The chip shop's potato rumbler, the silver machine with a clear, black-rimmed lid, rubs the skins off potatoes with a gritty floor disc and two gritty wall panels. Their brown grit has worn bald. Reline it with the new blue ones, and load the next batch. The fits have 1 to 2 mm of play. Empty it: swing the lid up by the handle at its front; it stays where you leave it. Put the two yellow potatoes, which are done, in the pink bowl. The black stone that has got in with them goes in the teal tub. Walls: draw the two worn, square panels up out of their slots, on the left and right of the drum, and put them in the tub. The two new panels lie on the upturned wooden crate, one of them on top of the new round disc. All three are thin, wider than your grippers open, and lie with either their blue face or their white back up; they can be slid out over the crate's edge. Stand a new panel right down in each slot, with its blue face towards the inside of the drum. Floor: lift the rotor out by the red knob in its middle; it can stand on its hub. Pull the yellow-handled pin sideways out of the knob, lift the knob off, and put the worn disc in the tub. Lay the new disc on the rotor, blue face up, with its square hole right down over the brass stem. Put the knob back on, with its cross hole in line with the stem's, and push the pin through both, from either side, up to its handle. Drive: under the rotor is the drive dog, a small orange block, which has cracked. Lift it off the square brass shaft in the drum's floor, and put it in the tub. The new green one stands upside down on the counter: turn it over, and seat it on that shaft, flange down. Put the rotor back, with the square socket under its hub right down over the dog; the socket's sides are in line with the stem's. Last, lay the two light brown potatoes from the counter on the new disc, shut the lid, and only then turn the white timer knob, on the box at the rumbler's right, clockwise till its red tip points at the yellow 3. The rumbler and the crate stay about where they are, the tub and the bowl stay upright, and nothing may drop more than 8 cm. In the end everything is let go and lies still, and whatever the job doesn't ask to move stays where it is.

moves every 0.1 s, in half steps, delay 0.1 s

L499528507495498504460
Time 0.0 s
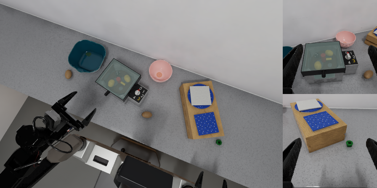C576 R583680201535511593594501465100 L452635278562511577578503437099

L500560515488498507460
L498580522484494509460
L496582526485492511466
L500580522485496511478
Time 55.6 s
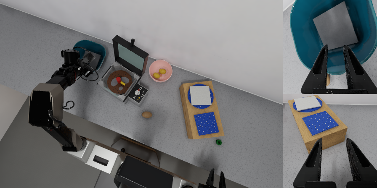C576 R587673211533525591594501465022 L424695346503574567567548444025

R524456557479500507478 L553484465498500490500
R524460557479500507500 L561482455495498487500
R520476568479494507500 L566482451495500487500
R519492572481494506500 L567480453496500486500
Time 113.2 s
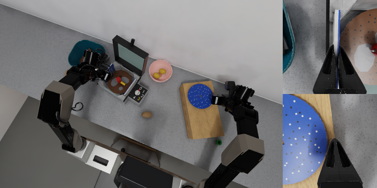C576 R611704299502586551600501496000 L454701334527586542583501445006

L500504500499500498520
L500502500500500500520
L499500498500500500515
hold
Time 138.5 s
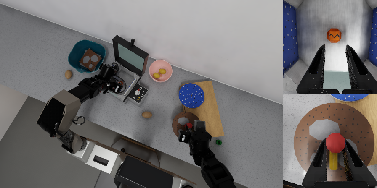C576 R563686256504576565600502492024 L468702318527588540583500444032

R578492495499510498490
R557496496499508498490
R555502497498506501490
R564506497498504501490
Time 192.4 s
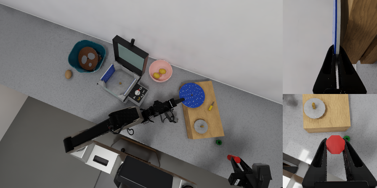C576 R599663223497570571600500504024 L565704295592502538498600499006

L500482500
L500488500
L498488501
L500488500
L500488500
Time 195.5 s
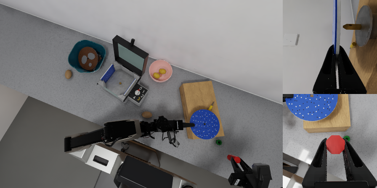C576 R599663223497570571600500504024 L571690257600500501500600500006

L502508488
L501506493
L502504495
L500504496
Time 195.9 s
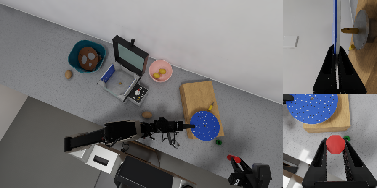C576 R599663223497570571600500504024 L571691256600500500500600500006

L500504496
L500504496
L501504497
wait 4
L499500498
L497502497501502497494
L497504499
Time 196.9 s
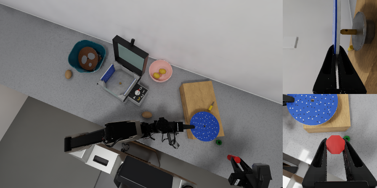C576 R599663223497570571600500504024 L571691255600499500501600500006

L498506501
L499512503
L499514503
L499520503
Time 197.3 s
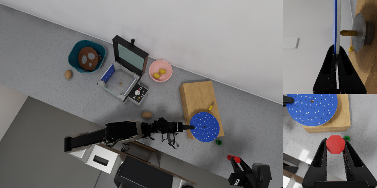C576 R599663223497570571600500504024 L571692255600499499501600500006

L499522503
L499520503
L499520503
L499520503
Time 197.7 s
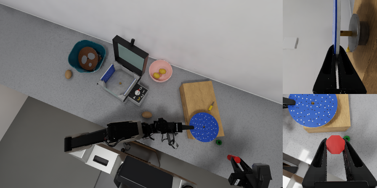C576 R599663223497570571600500504024 L571694255600498499502600501006

L499524503
L499528503
L499526503
L498526501
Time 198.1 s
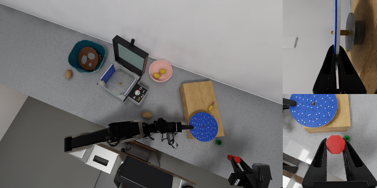C576 R599663223497570571600500504024 L571697255600498500502600501006

L499522503
L499522503
L499524503
L496520502
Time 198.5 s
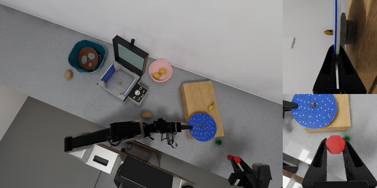C576 R599663223497570571600500504024 L571700255600498499502600501006

L497514503
L499508503
L499504503
L499504503
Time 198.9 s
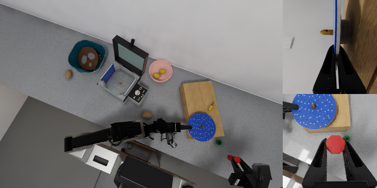C576 R599663223497570571600500504024 L571701255600499499501600500006

L499504503
L499504503
hold
L500502500500500500516
L500502500500500500516
L500502500500500500512
L500504500
hold
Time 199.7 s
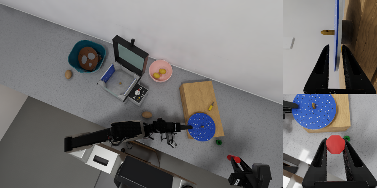C576 R599663223497570571600500504024 L571701255600498499502600501021

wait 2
R497504508 L470500502499500509500
R495510515 L440500501500500515500
R490512517 L429484506495498513500
R488512518500500500500 L430468514489496509500
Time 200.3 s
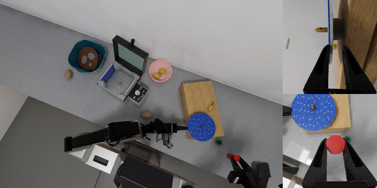C576 R599664225498571571600501503024 L562703254600507499493600499021

R488510518 L436454523476492504510
R488510518 L441442529467488499510
R489512520500500500500 L448438532465486495506
R488514522 L453440533465488493500
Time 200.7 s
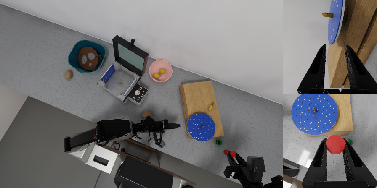C576 R597666229499571571600501501024 L551696258600510503491597477031

R485514526500500500500 L455444532464488491500
R485516526 L455446532464486491500
R483516527500500500500 L456448529464486491500
R485518526 L456448529466488490500
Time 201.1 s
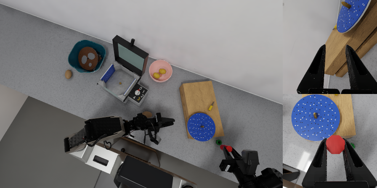C576 R595669234500571571600501499024 L543688262599507509499587451031

R483518527500500500500 L454448530468488490500
R485518526500502500500 L452450531466488490500
R483518527 L451452529465488489500
R483518527500502500500 L451452527467486488500
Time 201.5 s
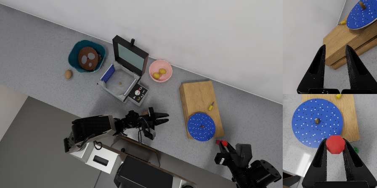C576 R593672239502570571600500497024 L534679267599504515508571430031

R485518526 L450458525467486488500
R482518525500500500500 L448456526467488488500
R484518524498502501500 L446460527467488488500
R484518524 L446460527466486486500
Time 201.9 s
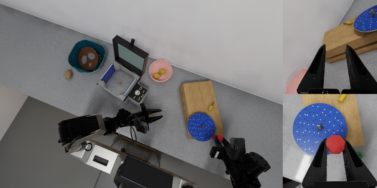C576 R590675244503571571600501495024 L525673272597501523519550416031

R485516526500502500500 L445464525466488486500
R486516523 L445466525466488486500
R483516522500502500500 L445466525468486485500
R485518521 L445468523468486485500
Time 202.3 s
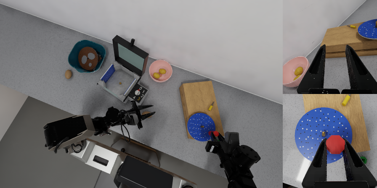C576 R588678249505570571600501492024 L516667276595499530530525408031

R485516521 L443472524468488485500
R487516521500502500500 L443474524467486483500
R490512517 L443476524469486483500
R490510513 L444478521472488484500
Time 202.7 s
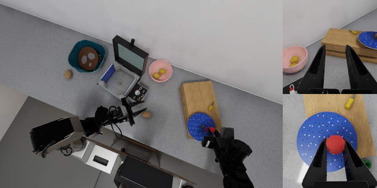C576 R585681253506570571600501491024 L506663280592497539539498408031

R494506507 L462484514483492490500
R494506507 L466486512485492491500
R497504508500502500500 L466490512480492489500
R497506508 L466492512483492490500
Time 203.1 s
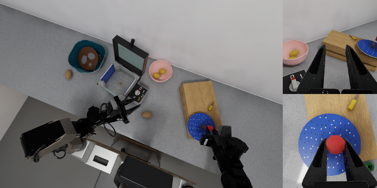C576 R585682254506571571600501491024 L499660282590496544543481411031

R496504506 L475494508488494492500
R495502504 L480494508489496494500
R497502503 L482496508490496496500
R498502505 L482496508491494495500
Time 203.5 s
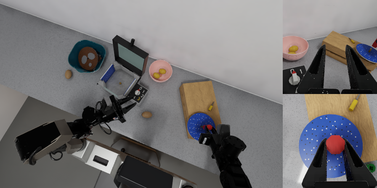C576 R584682255506570571600501491024 L495659284588495547544472415031

R498502505500502500500 L483498505491496495500
R498502505 L483498505491496495500
R495502504 L483496507491496495500
R497502503 L489498505495496498500
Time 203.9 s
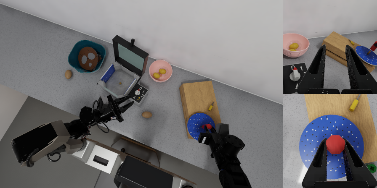C576 R584683256507571570599501490024 L493659285587495549545466417031

L494498502
hold
hold
hold
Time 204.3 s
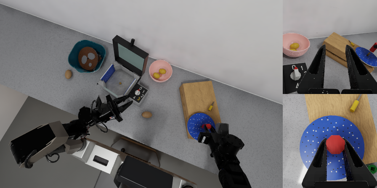C576 R584683256507570571599501490024 L492658285587495550546465418031

hold
R502506499
R502510499501502502500
R501510497
R501506497
R502508499
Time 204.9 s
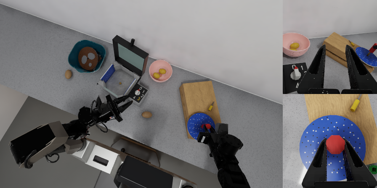C576 R583684256507570571599501489024 L492658285586496550546465418031

R502512499
R501516497
R499518498
R500512500
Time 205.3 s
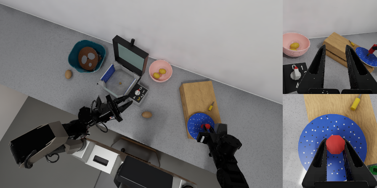C576 R584686256507570571599501489024 L492658285586496550546465418031

R502512499
R502512499
R499518498
R500500500
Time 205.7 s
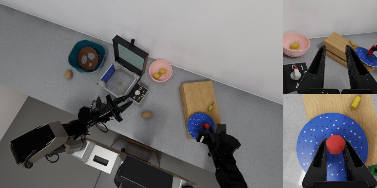C576 R584689256507570571599501488024 L492658285586496550546465418031

R500500500
hold
hold
hold
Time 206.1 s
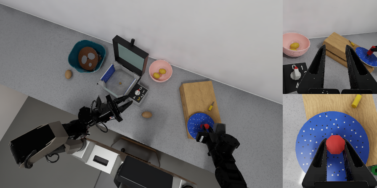C576 R584689256507571570599501488024 L492658285586496550546465418031

R500486500
R500474500
R501466502
R501468502
R500480500
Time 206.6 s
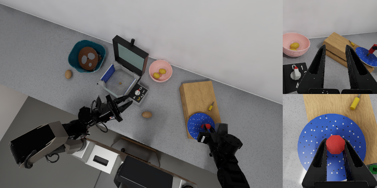C576 R584684256507571570599501489024 L492658285586496550546465418031

R500490500
hold
hold
hold
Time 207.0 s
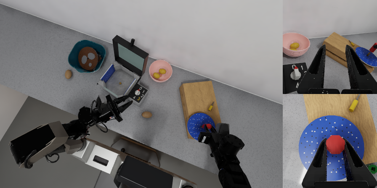C576 R584683256507570571599501489024 L492658285586496550546465418031

R498502501500496500500
R496506500501492502500
R497506499
R504504498
